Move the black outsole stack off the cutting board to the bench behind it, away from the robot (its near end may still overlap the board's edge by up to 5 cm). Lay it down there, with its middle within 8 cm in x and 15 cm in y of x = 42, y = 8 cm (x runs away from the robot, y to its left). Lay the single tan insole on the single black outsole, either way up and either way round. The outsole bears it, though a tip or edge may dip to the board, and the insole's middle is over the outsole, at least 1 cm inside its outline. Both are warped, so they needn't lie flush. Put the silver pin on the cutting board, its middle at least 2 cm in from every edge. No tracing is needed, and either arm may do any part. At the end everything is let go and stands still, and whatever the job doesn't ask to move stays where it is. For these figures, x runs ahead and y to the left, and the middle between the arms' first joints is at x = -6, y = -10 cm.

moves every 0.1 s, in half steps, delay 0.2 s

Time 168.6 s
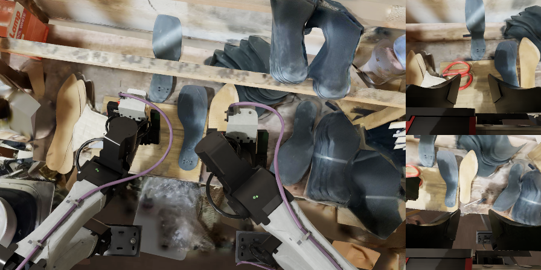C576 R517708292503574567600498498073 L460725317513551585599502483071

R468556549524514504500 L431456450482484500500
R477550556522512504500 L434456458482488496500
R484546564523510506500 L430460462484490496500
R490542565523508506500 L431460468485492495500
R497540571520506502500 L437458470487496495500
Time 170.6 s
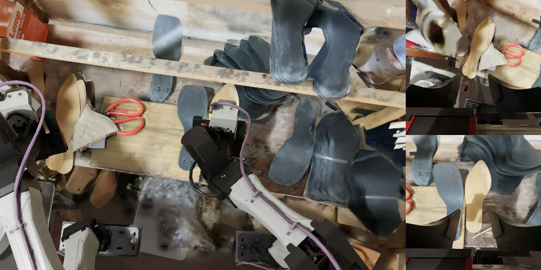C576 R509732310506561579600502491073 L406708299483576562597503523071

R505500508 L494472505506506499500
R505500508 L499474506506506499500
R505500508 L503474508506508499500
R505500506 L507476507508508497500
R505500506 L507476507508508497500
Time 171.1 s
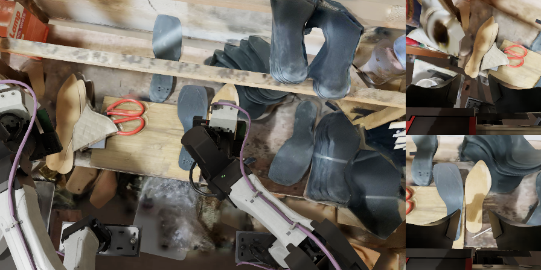C576 R509732310506561579600502491073 L404707298482577561597503524071

R505500506 L509478509508506497500
R505500506 L509478509508506499500
R505500506 L509478509508506499500
R505500506 L509476509508506499500
R505500506 L509476509508506499500
R505500506 L509478509508506499500
R505500506 L509478509508506499500
R504498504 L509478509508506499500
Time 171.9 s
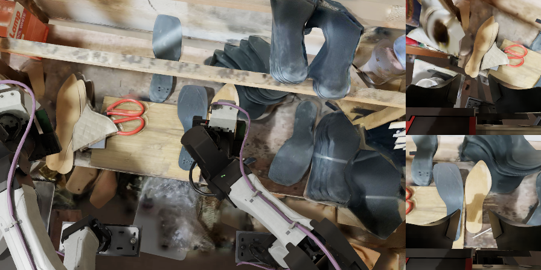C576 R509733311506561579600501492073 L403707298482577561597503524071

R504498504 L509476509508506499500
R504498502 L509478509508506499500
R504498502 L509478509508506499500
R504498502 L509482507506506499500
R504498502 L507482507506506499500
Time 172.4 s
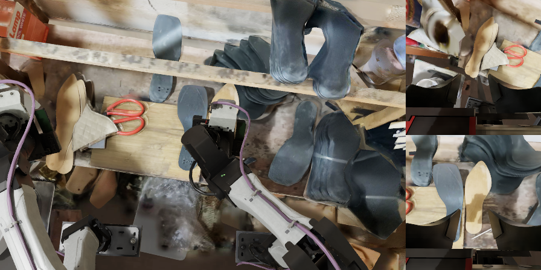C576 R509733311506561579600501492073 L403707298482577561597503524071

R504498502 L507482507506506499500
L507482507506506499500
L509482507506506499500
L509482507506506499500
L507482507506506499500
L507482507506506499500
L507482507506506499500
L509482507506506499500
R501516510 L509482507506506499500
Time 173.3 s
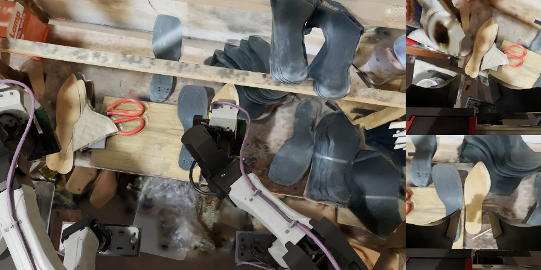C576 R509733311507561579600500491073 L403707298482577562597503524071

R502528518 L509482507506506499500
R502532518 L507484507506506499500
R499534506 L507482507506506499500
R492530501 L507486505506504499500
R492522499500494502500 L506488503504504500500
R494522497 L504490504
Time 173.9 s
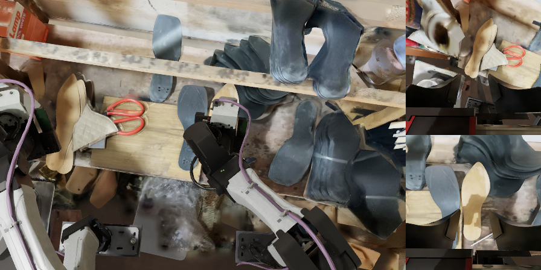C576 R511736314509560579599499489073 L404706299483576562597502524071

R494522497 L504488504
R492524497 L504488504
R494528497 L506490503504504500500
R493528495 L506490503504504500500
R493528495 L506490503504504500500
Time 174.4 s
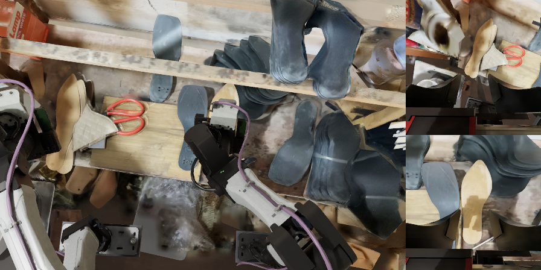C576 R510740314508559580600499490073 L404706299483576562597502524071

R493522495 L504490504504504500500
R493516495 L504490504
R497516492494496501460 L504490504
R497516490494496501460 L504490504
R497516490494496501460 L504490504
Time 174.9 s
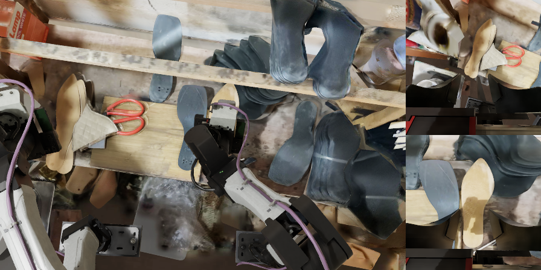C576 R510741315508558581600500490065 L404706299484576563597502523071

R499516490494496501460 L502490504
R499516488494496501460 L502490504
R499516490494496501460 L502490502
R497514490494496501490 L502490502
R497514490494496501490 L502490504
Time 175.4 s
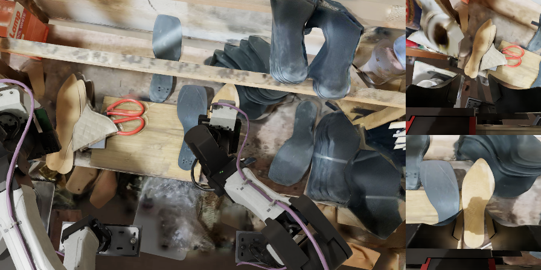C576 R510741315507558581600501490054 L404706299484576563597502523071

R499514490494496501490 L504490504
R499516490494496501490 L504492504
R499516488494496501490 L502492502
R499516488494496501490 L502492502
R499514490494496501490 L502492502
R499514490494496501490 L504492504
R499514490492496501490 L502492502
R497514488494496501490 L502492502
R497514488494496501490 L502492502
R497514490494496501490 L504492504
R499514488494496501490 L504492504
R497514488494496501490 L502492502
R497514488494496501490 L502492502
R499514488494496501490 L502492502
R499514488494496501490 L502492502
R497514488494496501490 L502492502
R499514488494496501490 L502492502
R499514488494496501490 L504492504
R499514488494496501490 L504492504
R497514488494496501490 L502492502
R499514488494496499490 L502492502
R499514490494496499490 L502492502
R497514490492496499490 L502492502
R493476493498496502490 L502492502
R488440497505494506490 L502492502
R479420492507490505490 L504492504
R469406491507488505490 L504492504
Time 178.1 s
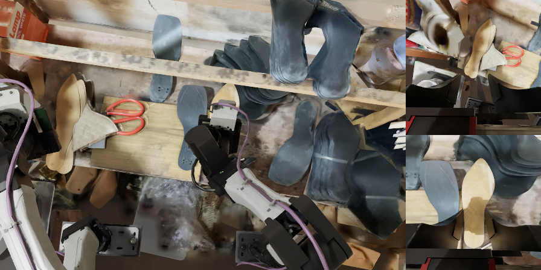C576 R510741315507558581600501490054 L404706299484576563597502523071

R441430492504486504490 L504492504
R425464489502486500490 L502492502
R432488486500490498490 L502492502
R445504491 L502492502
R455506496498502498490 L502492502
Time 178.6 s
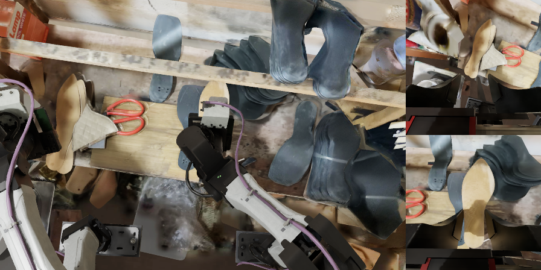C576 R500730314498554584600504500054 L404706299484576563597502523071

R456500500500502500490 L500492502
R462498500 L502492502
R468496499 L502494502
R476500500 L502494502
R484502502 L502494500
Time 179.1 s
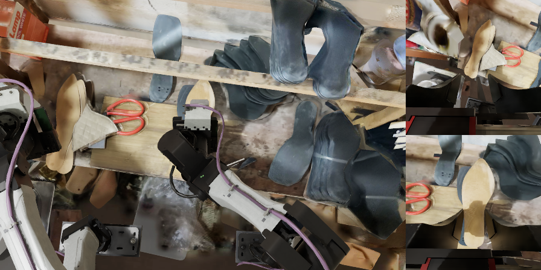C576 R493733313498555583600501502054 L404705299484576563597502523071

R488506501 L502494500
R488506501503502506490 L502496500
R486506501505502506490 L502496500
R488506501503502506490 L502496502
R490506499 L502496500
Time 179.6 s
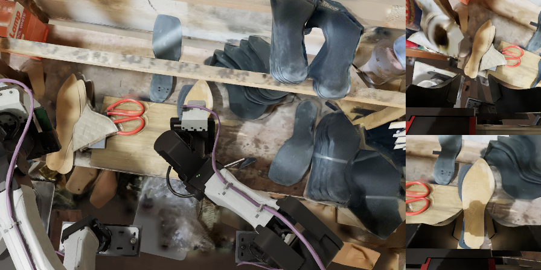C576 R493734313499555583600500501054 L404705299484576563597502523071

R492506497 L500496500
R492504497 L500496500
R493506495 L502496502
R493506495 L502496502
R491504495 L502496500
R493506495 L500496500
R493506495 L502496500
R494506497 L502496500
R493506495 L502496502
R493506495 L500496500
R493506495 L500496500
R493506495 L500496500
R493506495 L502496502
R494506497 L502496502
R494504497 L502496502
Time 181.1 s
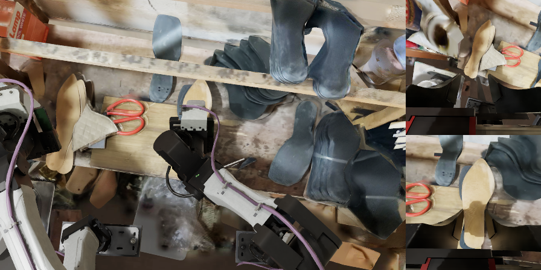C576 R492734314499554584600501501054 L404705299484576563597502522071

R496504496 L500496500
R496504496 L500496500
R496504496 L500496500
R496504496 L502496500
R496504496 L502496500
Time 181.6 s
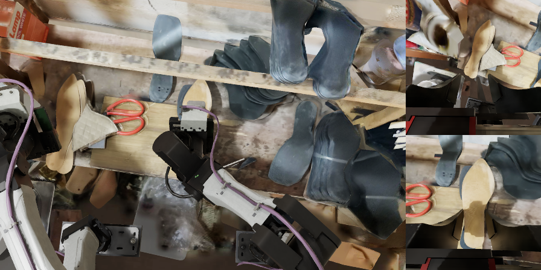C576 R492735314499554584600502499054 L404705299484576563597502522071

R496504496 L500496500
R496504496 L500496500
R498504496 L500496500
R498504498498498500524 L502496500
R498504498498498500524 L502496500
R498504498498498500522
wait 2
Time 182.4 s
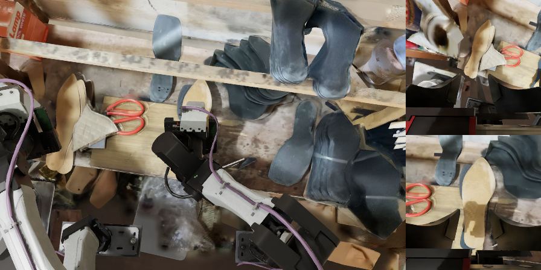C576 R492735313499554584600502499076 L404705299484576563598502522071

hold
hold
R502464500496512502500
R502430500494524505500
R506400499491538507500
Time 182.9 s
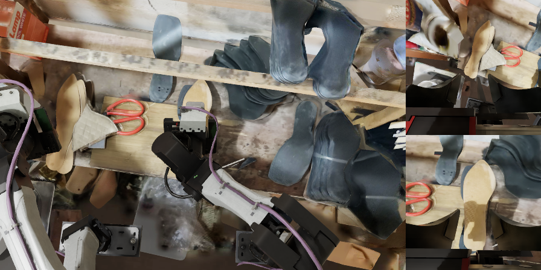C576 R491736313499555583600502500076 L404705299484575564598502522071

R514386495491546507500
R542416476486552501492
R564452458482554496492
R579484444477556494487
R581498442477556492491
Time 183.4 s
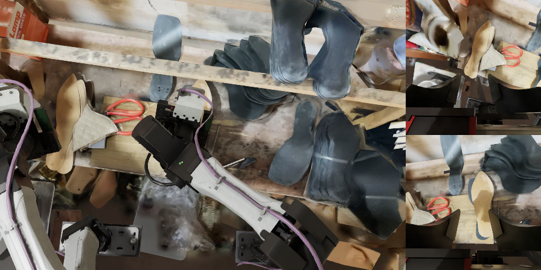C576 R488718314511560579596514476069 L404705299484575564598502522071

R577502443477558494487
R575500443479556494491
R573496443482556496487
R571494441480556496491
R569494441478556496487
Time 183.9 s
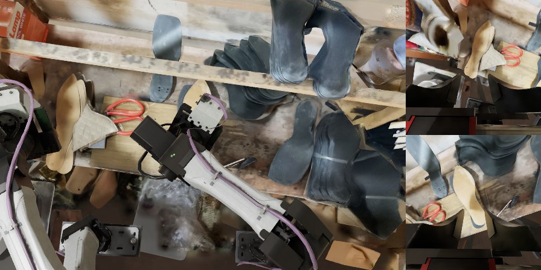C576 R497719306531570564583513445050 L404705299484575564598502522071

R569494439476556498491
R572492437476556498487
R574490437476556496491
R572498435476554496487
R570504435474554496491
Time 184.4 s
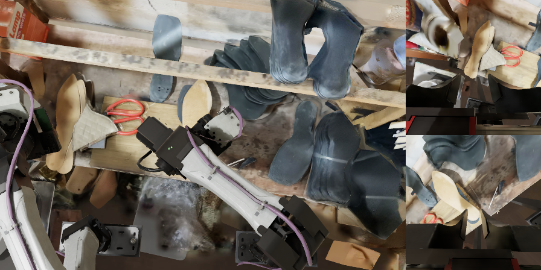C576 R503719299543578547563512423032 L404705299484575564598502522071

R563528444477542494494
R556546451481528492500
R546554455483516488500
R530534473489510493500
R519526486495506494500
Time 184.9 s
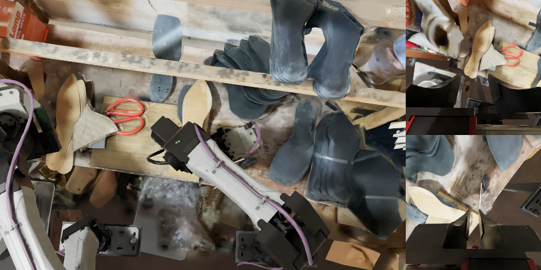C576 R512727290550582526541503409020 L404705299484575564598502522071

R519526488495504494500
R523528488493504493500
R521524488493504493500
R521522490493504493500
R521520488493504491500
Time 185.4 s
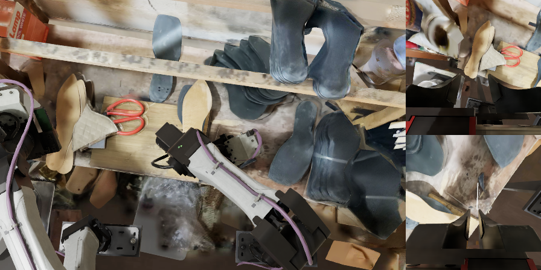C576 R512732290549583526540505408020 L404705299484575564598502522071

R523518488493502491500
R523518488493502491500
R525516486493502491500
R523510488493502491500
R523504488493502489500
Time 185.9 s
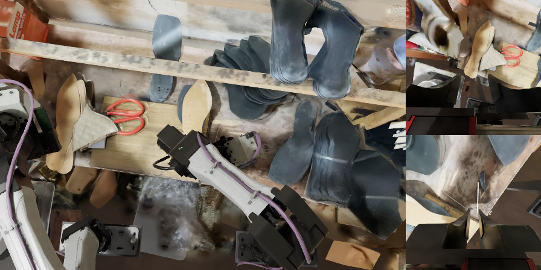C576 R512736290549583526539505408020 L404705299484575564598502522071

R523500488493502489500
R523498486493502489500
R523498486493502489500
R525498486493502489500
R525498486493504489500
R525498486493504489500
R525498486493502489500
R525498486493502489500
R525498486493502489500
R525498486491502489500
R525498486491502489500
R525498486493502489500
R525496486493502489500
R525496486493502489500
R525496486493502489500
R525496486493502489500
R525496486493502489500
R523496486493502489500
R521498488493502491500
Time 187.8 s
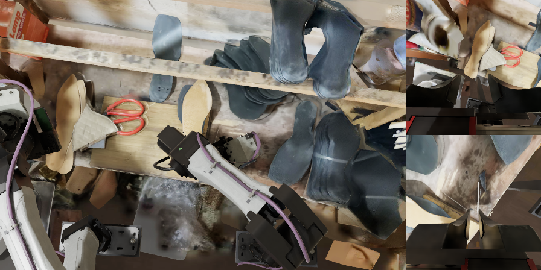C576 R512737290549583526539505408020 L404705299484575564598502522071

R517498490495502492500
R513498493497502494500
R512496495497502494500
R512496495
R510496495
